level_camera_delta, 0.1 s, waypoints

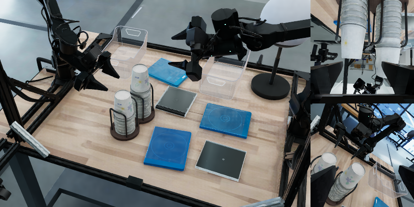R 54 582 900, -88 32 34, 13 -52 84, 80. L -153 737 945, 83 40 -40, 41 5 91, 76. Camera 917, 0 66 75, 100 0 0

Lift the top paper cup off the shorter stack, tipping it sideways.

R496498498499500499500 L498500488505502501499
